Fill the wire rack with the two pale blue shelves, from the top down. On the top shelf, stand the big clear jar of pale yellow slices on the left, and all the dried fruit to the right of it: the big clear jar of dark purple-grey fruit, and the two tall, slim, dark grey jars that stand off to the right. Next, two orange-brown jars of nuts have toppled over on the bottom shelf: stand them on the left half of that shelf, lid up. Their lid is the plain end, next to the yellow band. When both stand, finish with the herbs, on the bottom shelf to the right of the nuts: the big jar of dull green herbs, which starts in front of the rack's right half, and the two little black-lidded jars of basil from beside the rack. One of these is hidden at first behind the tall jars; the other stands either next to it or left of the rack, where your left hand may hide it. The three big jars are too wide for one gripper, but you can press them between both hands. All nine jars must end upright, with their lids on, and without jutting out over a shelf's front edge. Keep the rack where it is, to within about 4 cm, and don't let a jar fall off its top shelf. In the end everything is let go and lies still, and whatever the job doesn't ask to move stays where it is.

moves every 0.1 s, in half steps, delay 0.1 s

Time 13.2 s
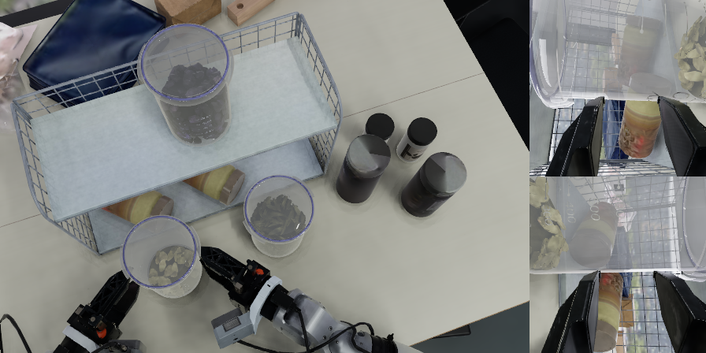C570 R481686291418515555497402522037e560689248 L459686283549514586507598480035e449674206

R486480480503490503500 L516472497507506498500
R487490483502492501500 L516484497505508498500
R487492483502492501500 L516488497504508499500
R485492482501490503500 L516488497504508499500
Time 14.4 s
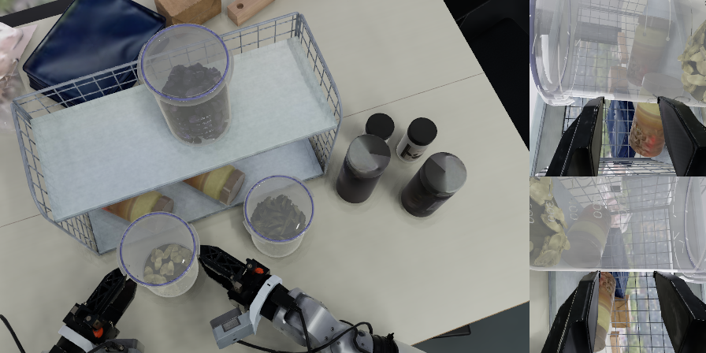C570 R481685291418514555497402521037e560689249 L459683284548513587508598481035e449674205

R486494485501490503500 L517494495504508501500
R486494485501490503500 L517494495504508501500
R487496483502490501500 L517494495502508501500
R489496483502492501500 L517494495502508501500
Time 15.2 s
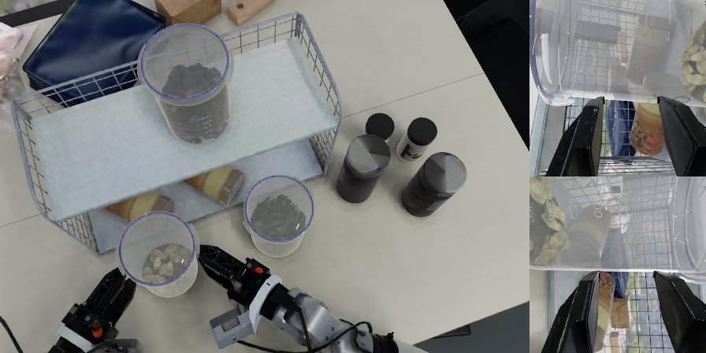C570 R481681290417515554496402522037e558688251 L459679283546514588508598481035e448672203

R489384477501488503500 L519382483504496499500
R493376478504490501500 L522372486504498499500
R495380483502490501500 L523366489506498500500
R497384490501490498500 L525368496
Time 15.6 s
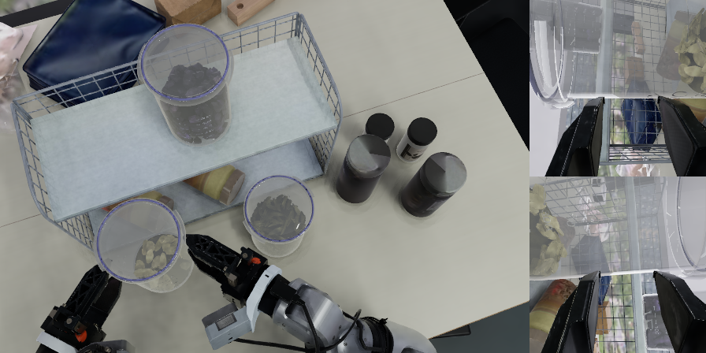C570 R480659289415512551498402520037e550684261 L458659282539513591510598482035e444664200

R501386498499492497500 L529372502504506501500
R496396522497496497500 L525380524504510501500
R492408542494498498500 L519394543502512501500
R463442563494504494500 L491430562497506501500
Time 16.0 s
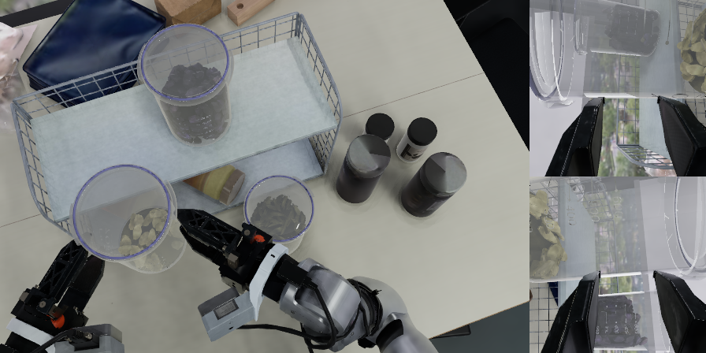C570 R481636293415508552501402517037e540673272 L459636287538510592509598485035e440654206

R440472574493506491500 L466462571496500501500
R419498579493510489500 L444494574495492502500
R411510577495510490500 L436506573496488505500
R410518570498510489500e459454502 L433516570495484507500
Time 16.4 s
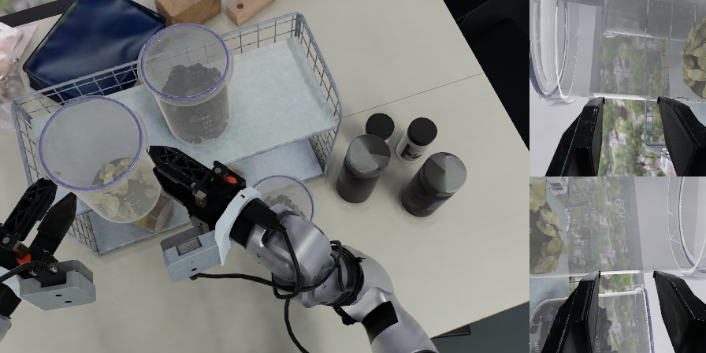C570 R473631306419511558501402520037e534663277 L451631299534512593511598484035e439648218

R409518565499508491500e456450499 L433518570497484508500
R425532550499506491500 L444530557497486508500
R440542538499502496500 L457540544498490506500
R462540516 L479540524500496506500
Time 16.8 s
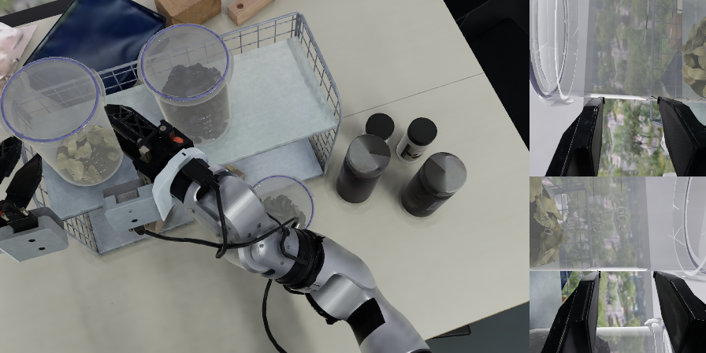C570 R459638320425516565498402522037e528657276 L438637311522516596511598481035e441648229

R476528502 L495528513
R486508493 L505510504505502504500
R490498492 L509500503
R502498501 L497500501
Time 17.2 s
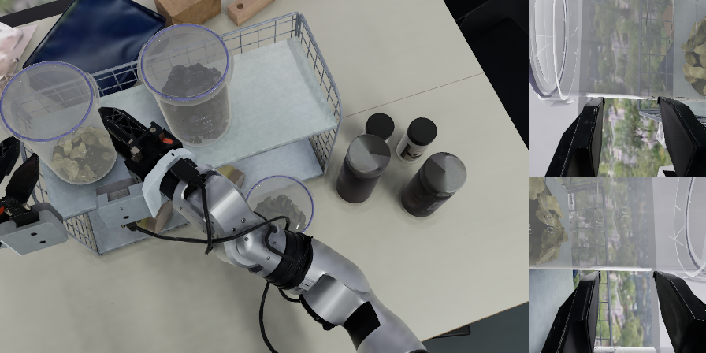C570 R457642321425515565498402521037e527659275 L436640312521515597510598483035e442649231

R512498508 L485500501
R520498509 L477500498
R526494511 L474500495
R523488514 L476502496
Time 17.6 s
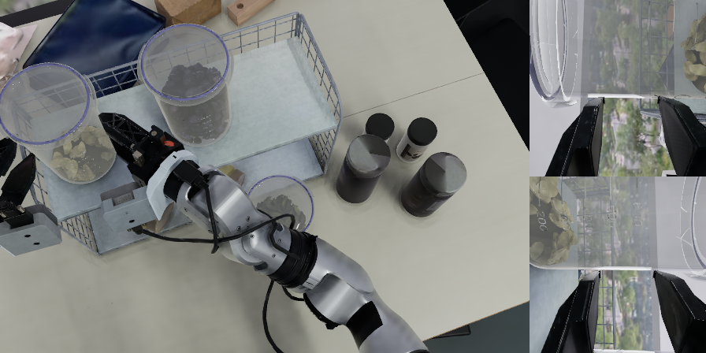C570 R459644320423516561496402520037e528660276 L434640312524514596509598484035e442648232

R514486514 L485502499
R509488510 L494500500
R511488512 L496498501
R511488512 L496496501
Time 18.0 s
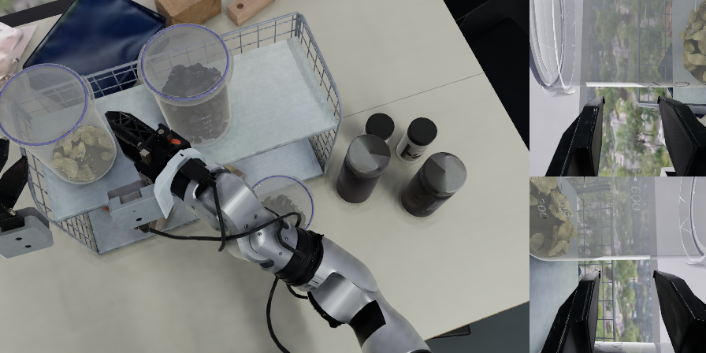C570 R459643320422516561496402520037e529660276 L433641311524514596508598483035e442647233

R511488512499506502500 L494496500
R507490509 L494496500
R504494506 L496496501
R503498503 L498496499
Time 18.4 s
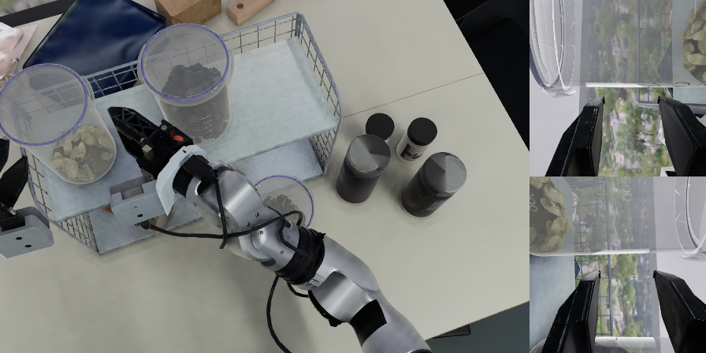C570 R460642321423516562497402521037e529660276 L433641311523515596508598483035e442647233

R501498503 L498498499
hold
hold
hold
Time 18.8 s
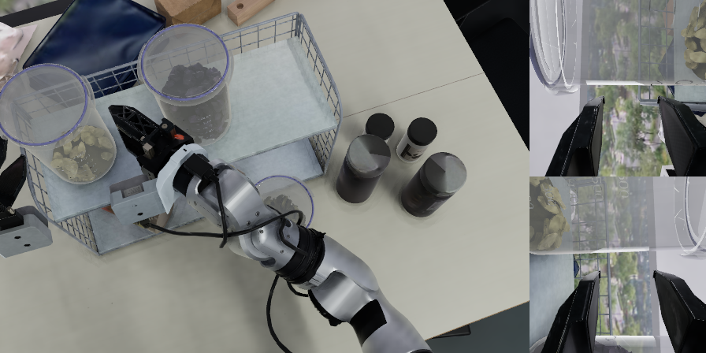C570 R460642321424516563497402521037e529660276 L433641311523515596508598483035e442647233

hold
hold
R510496472500500500540 L507498481500500500540
R522494444500500500540 L511498464500500500540
R544496422501500504529 L524486451503502499530
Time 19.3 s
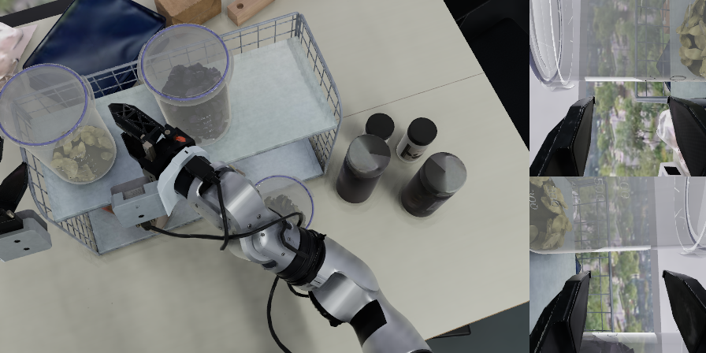C570 R462642318424516562497402522070e531662275 L432643308521517596508598481068e441648229

R564504416499500508509 L531476449505504498511
R592520433497498516500 L533478442501504496500
R609528450495498521500 L533468435502502494500
R622536467493496525500 L541452425500500489500
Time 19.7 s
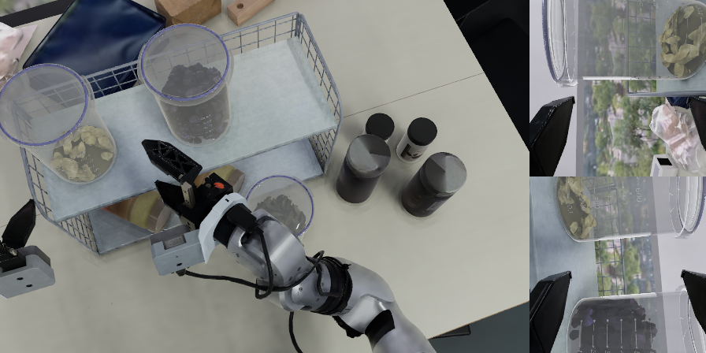C570 R477647307423514562503403525078e541673271 L436641298521519596508598479079e439648215

R626534473491496531500 L546434419501498485500
R628542475491496533500 L550426412497496480500
R626538475492498535500 L555410411499494478500
R624534474492504535500 L556396403504490478500
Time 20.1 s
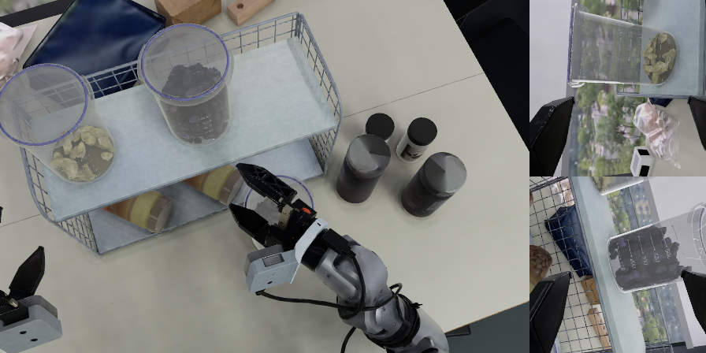C570 R498656305423508563518407532078e558684258 L442636285520523595518595473079e440645202

R620534473491510537500 L552422395498484476500
R613532470494514536500 L532502428497482478500
R604530469494516534500 L512568466498480480500
R607536472493522538500 L496614499497482484500
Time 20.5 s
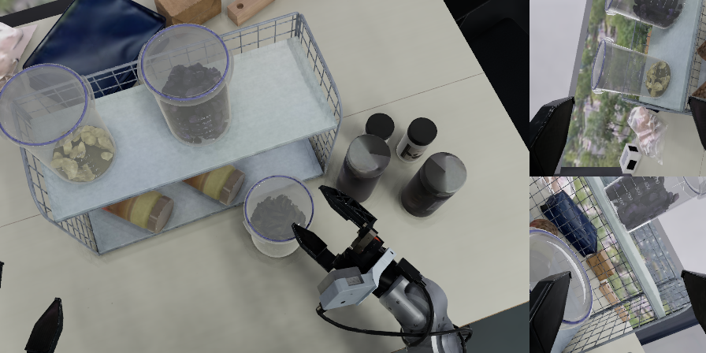C570 R522665300430496571541416536078e571686232 L451630270516520597535591476079e443653194

R616546473489528543500 L493620513498484493500
R623558482480534550500 L495630513496486492500
R626562492474538556500 L499630508496488492500
R618568508469540563500 L507632498495488490500
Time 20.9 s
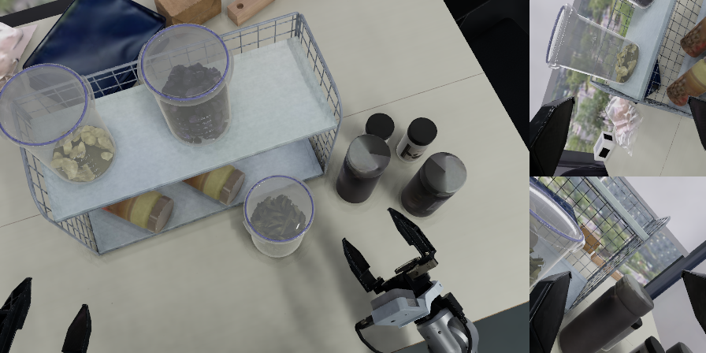C570 R543674298449487585569435532078e570684216 L450651271508518598544587480079e450666188

R611572516465542568500 L511632493495488490500
R599574525465542568500 L517628489493488489500
R590572528467540569500e485508505 L517622489494488487500
R574566524472536560500e488508511 L515604488493492489500
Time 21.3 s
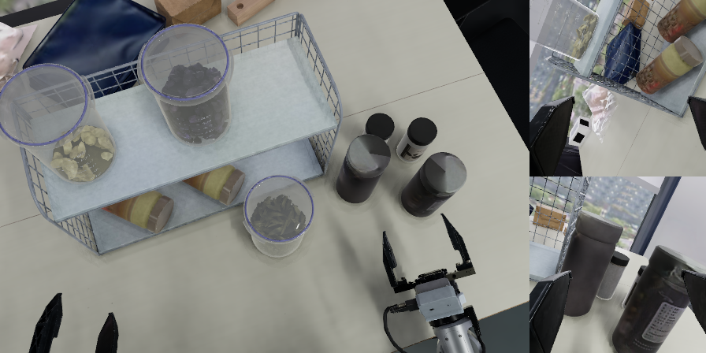C570 R560684304477487597595474519078e566685215 L451671270501519598553583483079e460673183

R562560518478530551500 L517590489494494492500
R542544508485520537500 L513564488496496494500
R531534502489514526500 L512548489496498494500
R519522494492508512500 L509528493
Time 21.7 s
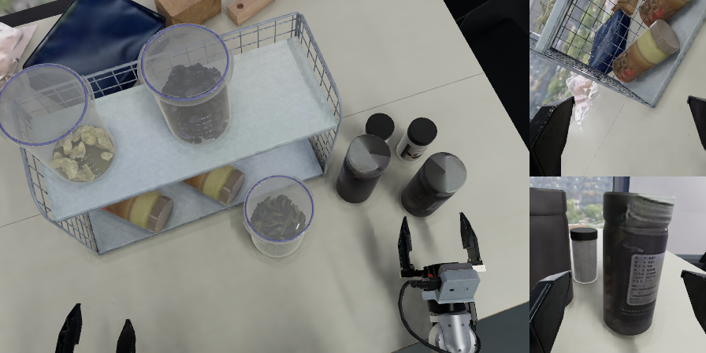C570 R567691308494492599600500506078e564687218 L452682269498520598557581485079e466676181

R512516491494504506500 L507518492
R506512489 L506512494
R503510491 L506510494
R503510491 L505512493
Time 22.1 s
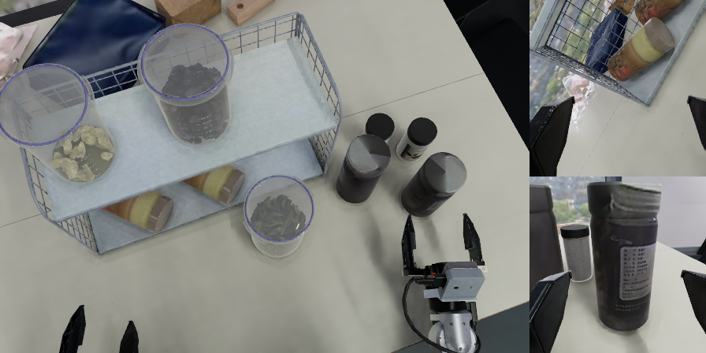C570 R568692308495493600600502505078e564687218 L452683269499520598557580484079e466676181

R503510491 L505512493
R501506492 L504508495
R499502496 L503504497
hold
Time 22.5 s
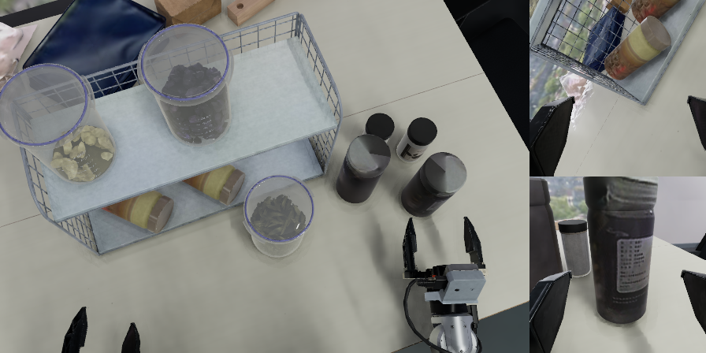C570 R569693307496494600600503504078e564687217 L453685268499521598558580483079e467676181

hold
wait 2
R498498523
R498496548
R500498566
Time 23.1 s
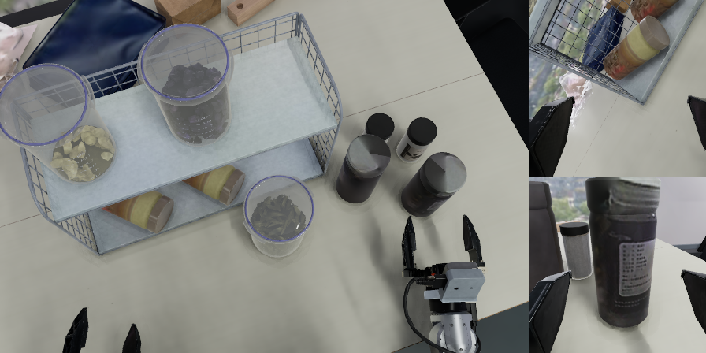C570 R568692311495493600600503505078e565688220 L453685268499521598558580483079e467676181

R503502569
R506506555
R506506542
R507506522
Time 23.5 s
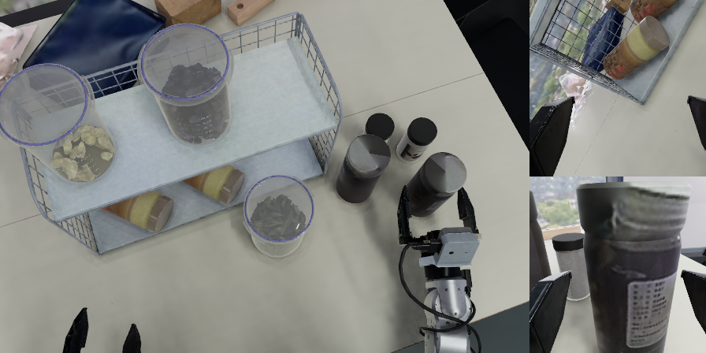C570 R568691321495494600600504505078e566689229 L453685268499521598558580483079e467676181

R505504510
R505502504
R503500503
R503498503
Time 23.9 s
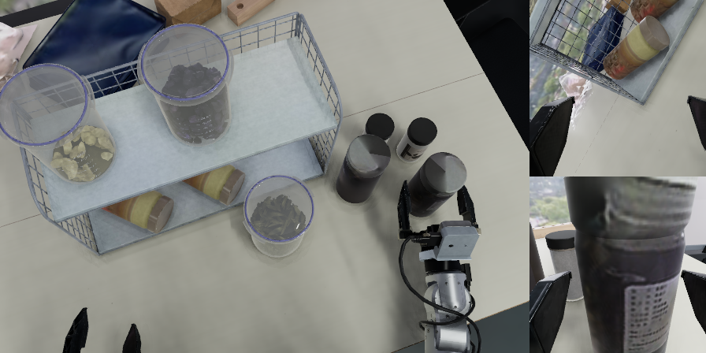C570 R568692322496495600600504505078e566690231 L453685268499521598558580483079e467676181

R502498505
R501498503
hold
hold
hold
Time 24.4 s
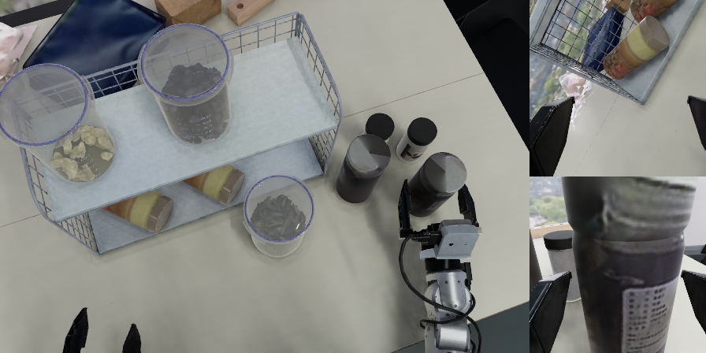C570 R568692322496495600600503504078e566690231 L453685268499521598558580483079e467676181

R500498500501500498469
R500498500501500498469
R500498500500500500482
R500498500500500500487
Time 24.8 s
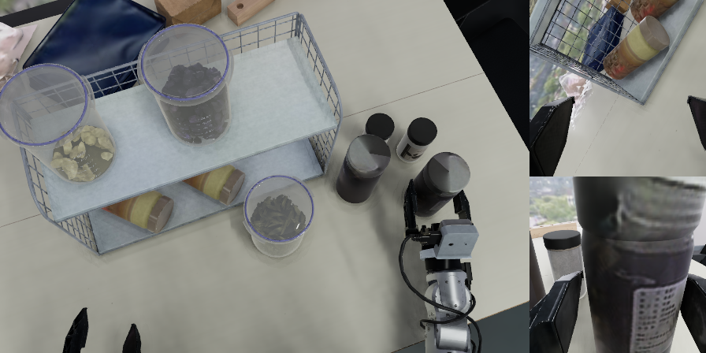C570 R568692322496495600600502504062e566690231 L453685268499521598558580483079e467676181

R500498500500500500487
R500500500500500500487
R499470497
R500442494
